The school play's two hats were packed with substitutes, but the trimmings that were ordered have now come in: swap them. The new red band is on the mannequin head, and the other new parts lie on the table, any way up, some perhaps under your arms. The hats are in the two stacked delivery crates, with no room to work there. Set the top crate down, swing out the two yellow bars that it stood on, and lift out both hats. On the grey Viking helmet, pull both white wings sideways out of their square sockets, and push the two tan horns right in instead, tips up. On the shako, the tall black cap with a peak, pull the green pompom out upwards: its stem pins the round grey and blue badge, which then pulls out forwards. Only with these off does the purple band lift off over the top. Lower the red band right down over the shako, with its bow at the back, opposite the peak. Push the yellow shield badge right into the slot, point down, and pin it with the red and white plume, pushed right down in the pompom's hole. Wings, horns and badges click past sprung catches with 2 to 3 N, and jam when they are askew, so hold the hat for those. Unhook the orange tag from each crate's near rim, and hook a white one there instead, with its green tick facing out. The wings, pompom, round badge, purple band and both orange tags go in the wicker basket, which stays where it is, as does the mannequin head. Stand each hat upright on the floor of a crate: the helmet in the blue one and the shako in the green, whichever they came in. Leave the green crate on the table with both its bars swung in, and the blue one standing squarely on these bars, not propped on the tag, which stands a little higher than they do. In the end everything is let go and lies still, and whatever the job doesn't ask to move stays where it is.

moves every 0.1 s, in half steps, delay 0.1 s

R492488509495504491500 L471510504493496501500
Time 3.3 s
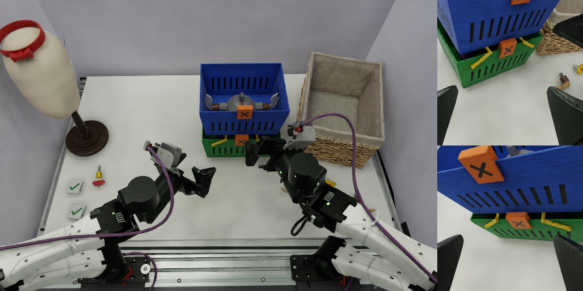C558 R527673362471514595590537522097 L485671347554504584583480447096

R483476520488506484500 L444520507486492502500
R479462530484510476478 L424536511478488506492
R477446531484512476478 L420552513473488508492
R480450526484514474484 L428572513467490514494
R486456523483516472487 L433582509464492516485
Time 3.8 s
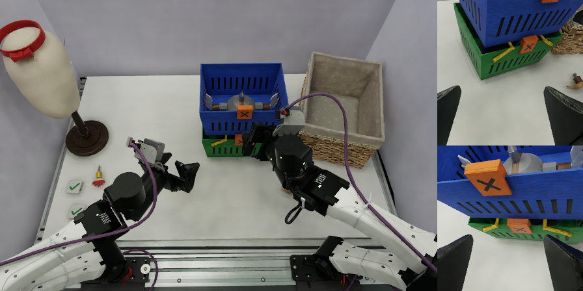C558 R523668367475524594594530517075 L473673349547510588587478456089

R487464522480516469488 L434586508461494516486
R490468522479516468491 L435578505462496515490
R499478511484514474500 L456556499471500510500
R501480510486512475500 L458550498473500508486
R502482509486512475500 L455542498476500506486
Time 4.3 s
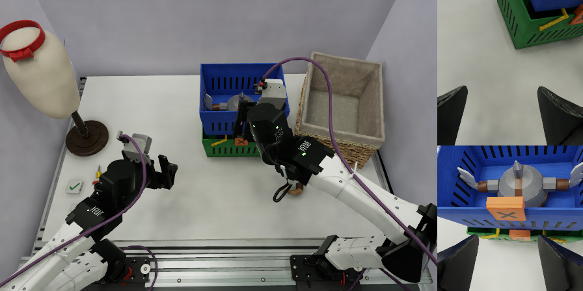C558 R518661373486537592598516509063 L459688353536533587593479470074

R493468517486514475500 L439544504473496506489
R497474511490512482500 L453530505481496506500
R501486507490512482500 L457530503480500507487
R508494506490510482500 L456530505478502509487
R502486514492510483500 L440534511475498509490
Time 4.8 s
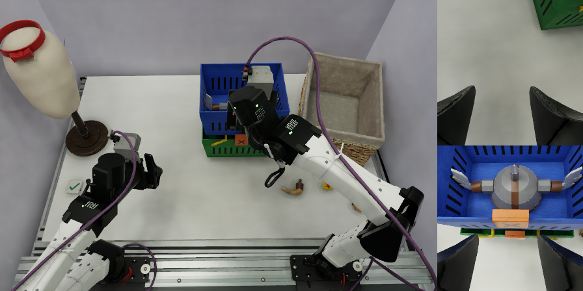C558 R516658377494546589600505504063 L448697354528548583596478480054

R502486511496510487500 L454516512483498508500
R510492505498508491500 L460508512485502508490
R514492498500508494500 L455502516487502509490
R511486498503506497500 L438508521484498509493
R510482499504506499500 L424514523481494512500
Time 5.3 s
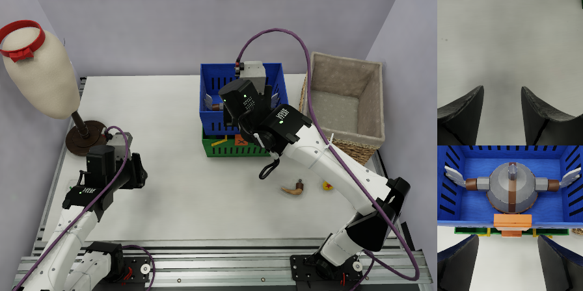C558 R515659378498550587600499502063 L436706355519564574598481491040

R508480500506506500500 L425518521478496512500
R507482502506506500500 L427518520478498512500
R504488502 L425516521478498512500
R501494499 L421510523481496512500
L424510523481496512500
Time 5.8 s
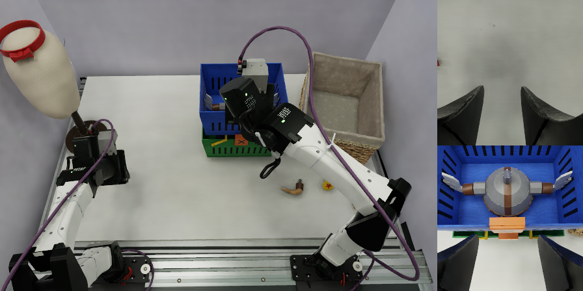C558 R516656379501548588600499499063 L420715358508579561599487503040

R496500498 L422512521479496513500
R496502498 L427512520479496513500
L431508519482496513500
L438504515485496513500
L456496510491498511500
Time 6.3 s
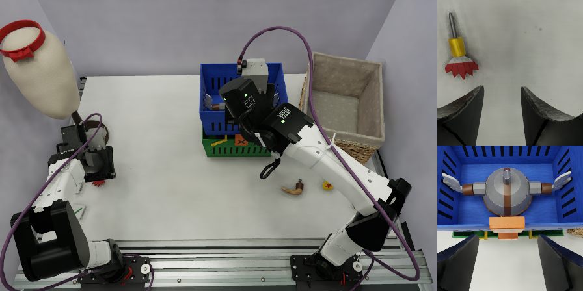C558 R516656378501548588600499499063 L407721360502588548599493510040

L464496511495498510500
L468498512497498508500
L469500514498498507500
L469500517498498507500
L471496521501498507500
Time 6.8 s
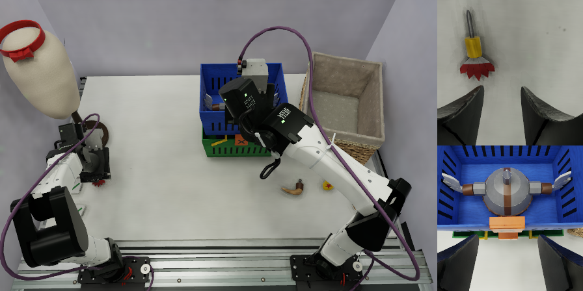C558 R516656378501548588600499499063 L403724360498591542599496512040

L470492524501498507500
L470492527504498507500
L470490527504498507500
L476488524505500506500
L479484524505500506500
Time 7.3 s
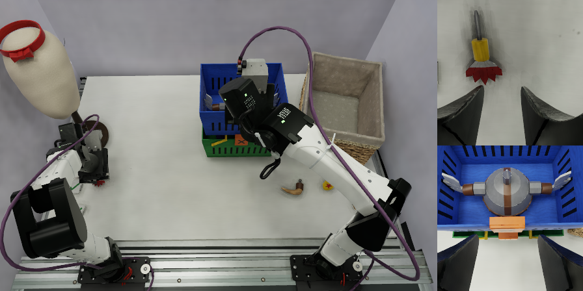C558 R516656378501548588600499499063 L401727360497592538599498514040

L480482523508500506500
L480480523508500506500
L482480522507500505500
L483482520507500505500
L486484518507500505500
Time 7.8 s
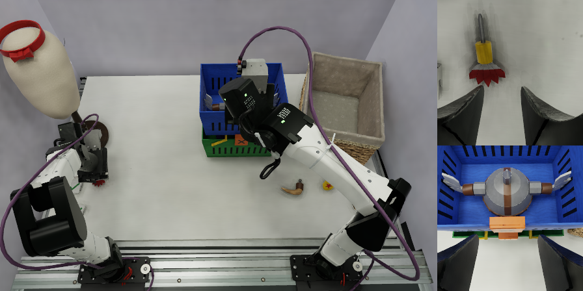C558 R516656378501548588600499499063 L400726361496592539599499514040

L492492509
L497498503
hold
hold
R498506507506498500500 L485506508503494500500
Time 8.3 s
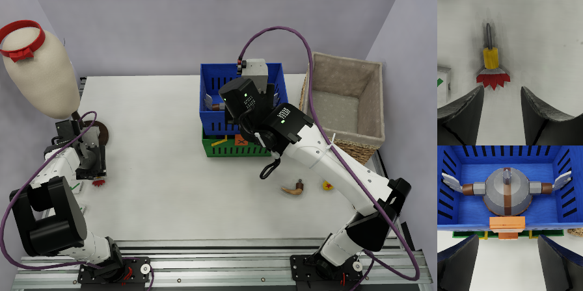C558 R516656378501548588600499499063 L398725362494591541599500513040

R498512513514496501500 L469512514506488500500
R499516517518496500500 L471524515506490500500
R503502516523496501500 L482532516504492499500
R506476519524496506500 L496532514
R507466520521498508500 L504534510
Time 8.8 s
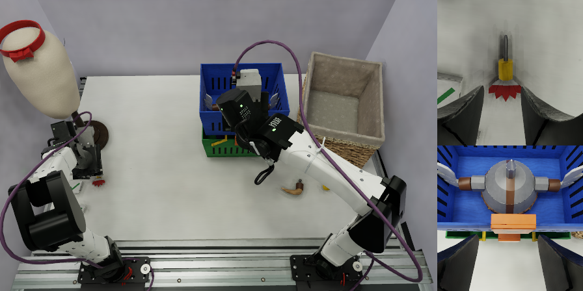C558 R515665380500546589600496502063 L394728365492590543598501518040

R510468520517500507500 L507534502
R513476518511502503500 L510534496
R515482511507502502500 L510534491
R515484508506502500500 L513536488496500496500
R515486505 L515532484493500495500
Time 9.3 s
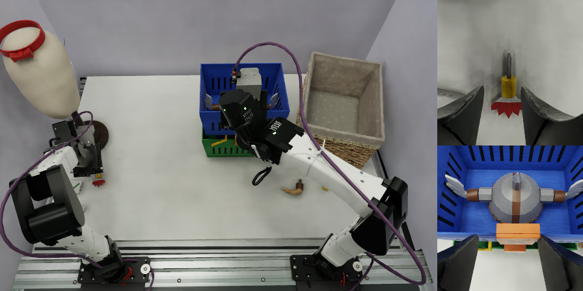C558 R513663382498541591600499503063 L392730368491589545598501518040

R515486505 L515528481493500495500
R517486504 L515524481493498495500
R517488504 L515522481495498494500
R515488502504500499490 L515522481495498494500
R510488499503500500490 L517522480493498495500
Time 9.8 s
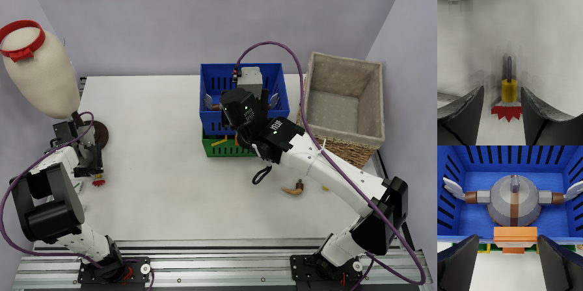C558 R514663383498540592600499502062 L392731369491589545598501518040

R507488499503500500492 L515520481493500495500
R501490499 L512512489
R499494499 L506506495
L504502496
R500498500501500501460 L503502497499500499487
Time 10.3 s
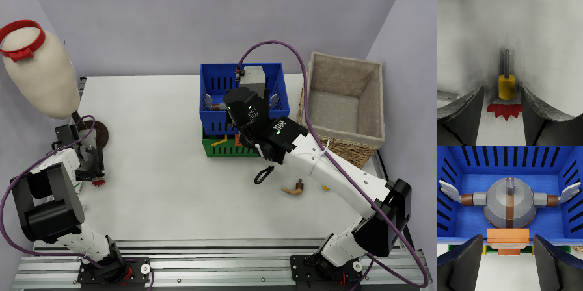C558 R515662383499539592600498502054 L393734366492590543598500518040

R500498500501500501460 L503502497499500499487
R500498500501500501460 L503502497499500499491
R500500500500500500460 L504502496
R500502500500500500460 L504502496
R500502500500500500460 L504502496
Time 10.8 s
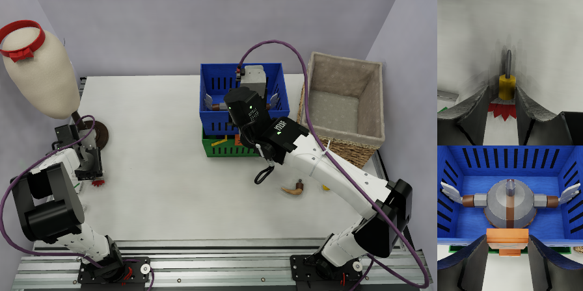C558 R515661383499538592600499502041 L393734366491590543598501519028

R501484499 L504502496499500499472
R500466497 L503502497499500499472
R500440494 L506476497500500497482
R500418492 L504448496499500499485
R513424472500502500490 L518440484501506499485
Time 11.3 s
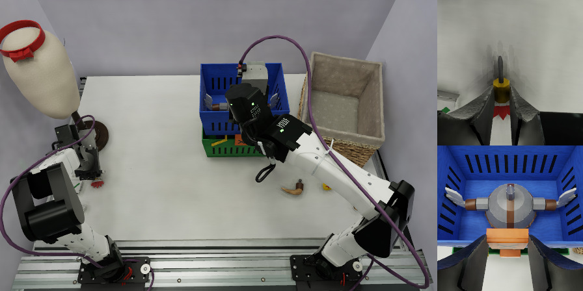C558 R516655383498537593600501502041 L393734366492590542598500519016

R524448455499502499490 L527430479507510502485
R530472438496504496490 L531424483514516506490
R548474428495506497490 L547438474514522506490
R564468424494508500490 L562460458510526505490
R576470426494512500490 L571476450507530505490
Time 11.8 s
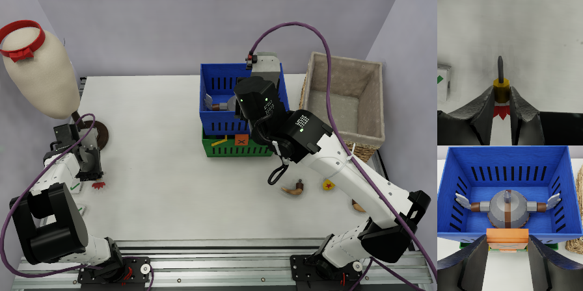C558 R520643375497535594600502502041 L400725360494589545599499514016

R558482448494510500490 L552480465507524505490
R560498462492510497490 L551482473505526506490
R564512475488510495490 L555488475504526504490
R576520480485510492490 L571496466501532504490
R563520484486508494490 L553492472501524504490
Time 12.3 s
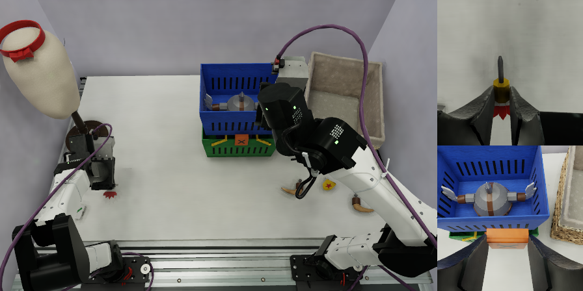C558 R532639367501535593600503498041 L413724352502589546600499498016

R560532495482506492490 L552490475501524504490
R555546507479502489490 L556492479500524503490
R561558520475502487490 L574500471498528504490
R546554515477498486490 L555498478498520504490
R540546518478494490490 L552494483500518506490
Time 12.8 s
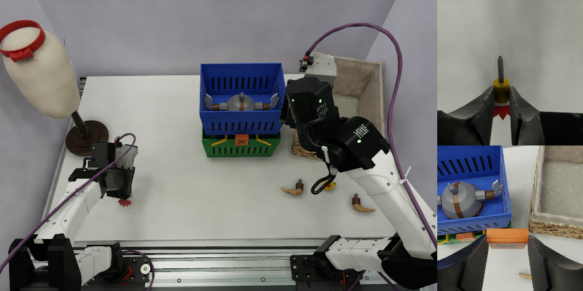C558 R547641369511540591599501487041 L427725345512590542597498478016

R541542522479492492490 L554488489503518506490
R555548531478494493490 L570488488503524506490
R540538526483496493490 L556486493504518504490
R530536530483492496490 L554484500505516503490
R523536538485490498490 L558480507507516505490
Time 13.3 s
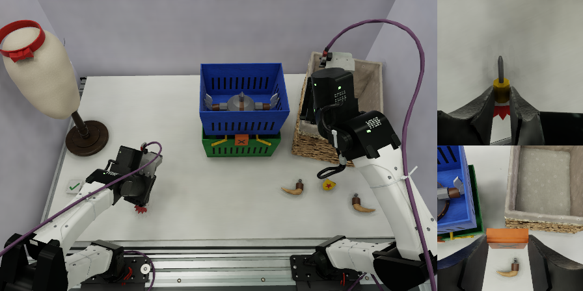C558 R561647373517549586598495483041 L441726340518591537592497461016

R541542552483494499490 L576476510507524505490
R530540546486494499490 L560474516508518503490
R521546551483490499490 L564464529513518499490
R520548555484490501490 L570460534514518498490
R536550564483494502490 L590458535514526498490
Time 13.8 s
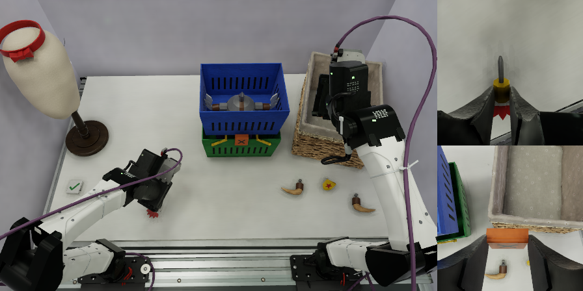C558 R570652378519554582598493482041 L451727337521593530585497448016

R547556571481496503490 L601458535514530498490
R543556572481494503490 L601458538514530495490
R537548571484494506490 L600460539514528495490
R534544574485494508490 L586470536516524494490
R531540574487494509490 L575480532516522494490
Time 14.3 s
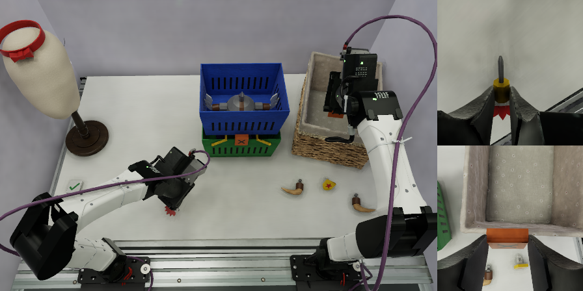C558 R583663388522565573597491479041 L467725337526594524573497432016

R533544573487496509490 L564488529516520494490
R530556570485496511490 L549494531516514494490
R529564565482498513490 L542496535516510491490
R526568562481498515490 L533498537518506490490
R517576549478498514490 L528500534516506491490
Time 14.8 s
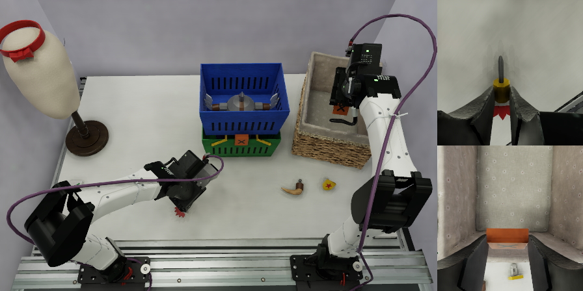C558 R591674399521573565597492477041 L474728337527594522568498426016

R507588532472498517490 L520508528513504494490
R499596517471500518490 L514512522512504495490
R486598502469500520490 L513512521512504495490
R476592492471500518490 L513508521512504495490
R473584484472500517490 L514502522512504495490
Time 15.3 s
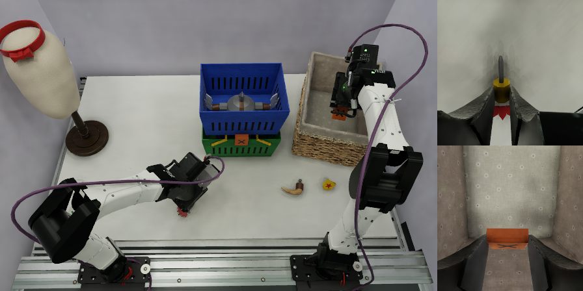C558 R596688404518582554597495476041 L475732338529593524567498426016

R473574482476502516490 L516498524512504495490
R475574487479502513490 L514496522510504496490
R479572495482502513490 L513496521510504496490
R479564503485500511490 L512496519511504498490
R481558509490500509490 L512496519511504498490
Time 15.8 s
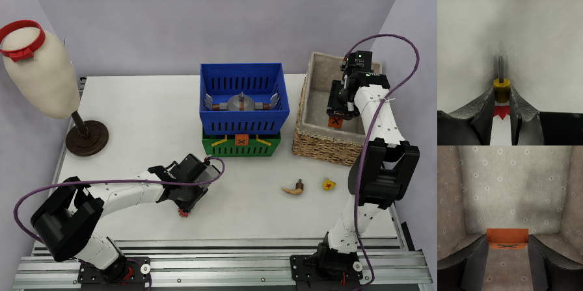C558 R595697403516587547597496476041 L475733338530592524567498426016

R482552510492500509490 L512496519510504496490
R482548510494500508490 L510498520510504496490
R482546510494500508490 L512498519510504496490
R481548512494500508490 L510500518509504498490
R481546509492500509490 L510500518509504498490
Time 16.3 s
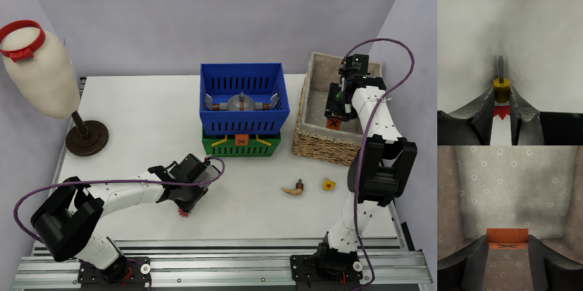C558 R595701404516587547597496476041 L476733338530592524567498426016

R481542506492500509490 L509500519509504498490
R481536503492500509490 L508500517509504498490
R480532502494500508490 L509500516509504498490
R480530502494500508490 L508500515509504498490
R482530500492500509490 L505500512507502499490
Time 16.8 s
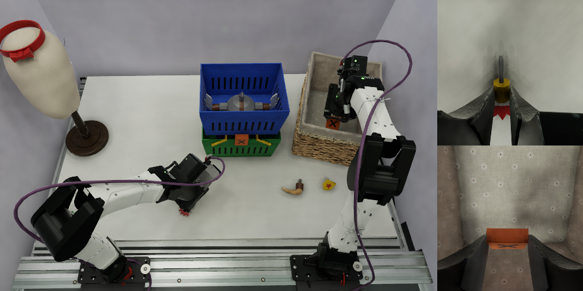C558 R595703405516587547597496475041 L476733339531592526567498426016

R482526500494500508490 L502500509
R484520501495500507490 L501500507
R490506498
R495498497
hold
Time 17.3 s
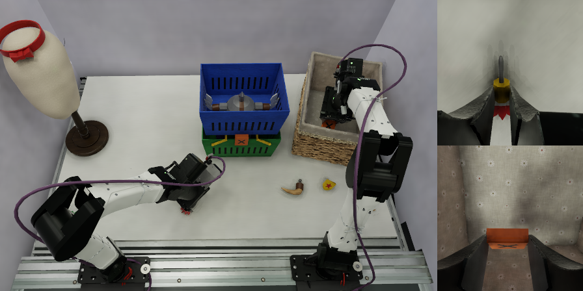C558 R593706405512589544597499475041 L477733340533591527566499425016

R502498496
R503498497
R502498496
R503496497
R503496497
R501496499
R501496499
R501496499
R504524510
R505552520
R504558523
R505568530
R507566534
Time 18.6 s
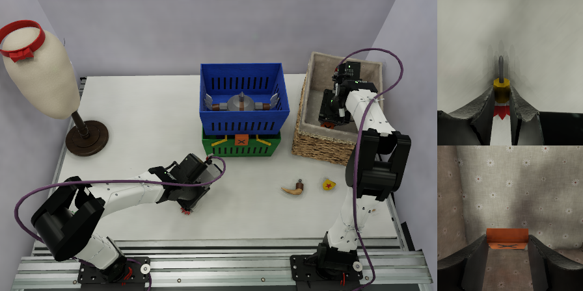C558 R593711405512589543597499475041 L477733340532591527566499425016

R507546532 L497500500500500503519
R507530526 L497502500500500503519
R506514519 L497502500500500503518
R506508516 L493502501
R505510512 L493502501
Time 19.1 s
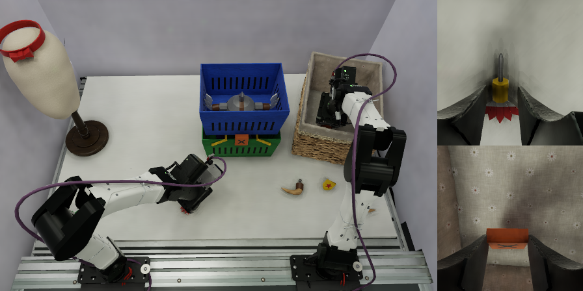C558 R593717408512589543597499475041 L478733340533590527565499424033

R504510510 L493502501
R504512507 L493502501
R504512504 L494472503
R503508500 L497444505
R503502500499500499525 L499416514500496503500
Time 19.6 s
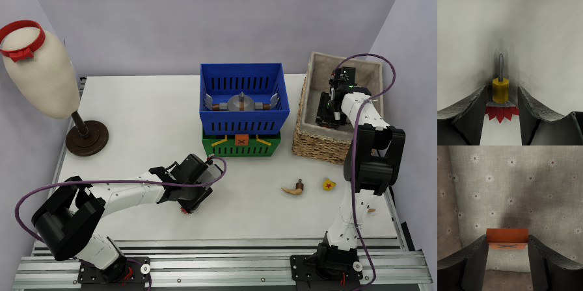C558 R593719409512589544597499475041 L478733340532591527565500424033

R503498500499500499525 L507390526503496497500
R503498500500500500524 L508380530506494495500
R499474490 L499364541510488491500
R497450481 L487350555515480489500
R496418469 L477336564519470485500
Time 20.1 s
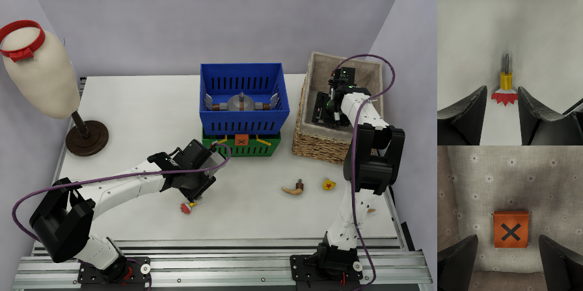C558 R593719409512589544597499475065 L480719345532590530567501425033

R495386459 L473328562524464484500
R495362459 L470328554525460483500
R495352461509500498500 L469328549525456480500
R501356465513498499500 L469330552527452479500
R508364466516496499500 L469330555528450477500
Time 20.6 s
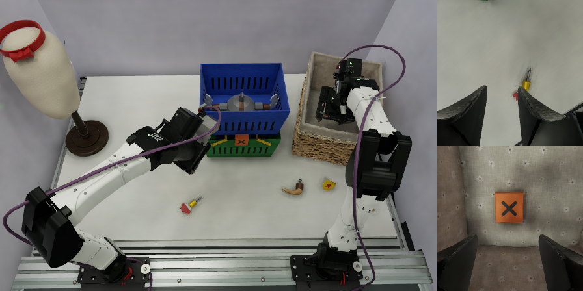C558 R593705405512589544597499475065 L479692359532581548579505439033

R496356469524494500494 L474336558530448476500
R482338471537488499494 L480344564530446476500
R460326474545486500484 L488364573530446476500
R463360480537488499488 L486410553519458483500
R448370484538486501491 L487416557519458483500
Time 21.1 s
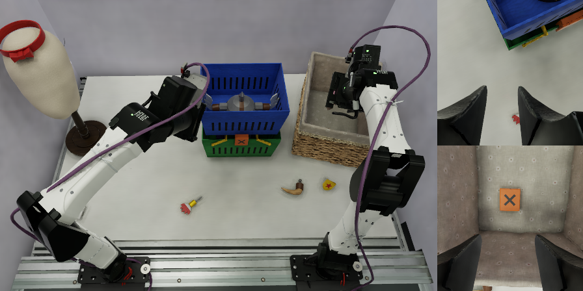C558 R592683402512581558597502477053 L479666372526566570592504462033

R440394492535484501489 L491420562521460481500
R432398496537484502490 L500408578527458479500
R434394495540486502492 L503416578527458479500
R430400493540488502495 L505432581527460479500
R427410496538490503495 L509444588528462477500
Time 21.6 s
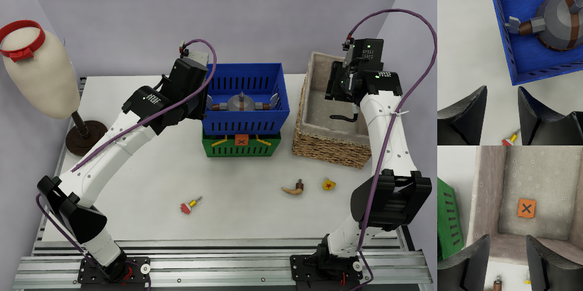C558 R583668401507569572599504486038 L482659384514559580598502481033

R424420499535492503500 L512450588530464476500
R418428501534492505500 L508464578527470479500
R416432503535496503500 L502472568525476480500
R425438500534498505500 L496472555524482481500
R426446502532500503500 L489464539519486483500
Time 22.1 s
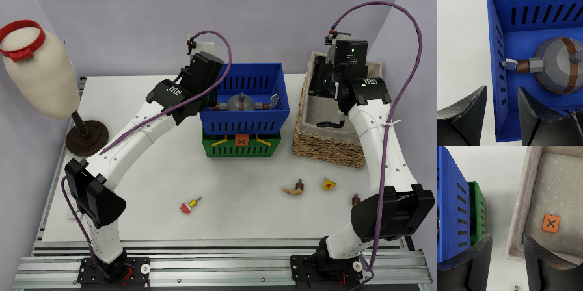C558 R566660401499558581600507497034 L487662398505551586600499494033

R436450504531504505500 L486468526515488487500
R445456504528504504500 L486468515511490488500
R453460505525506504500 L485470511509490489500
R472458501522506504500 L485472508508492491500
R480460502521508505500 L484474506508492491500
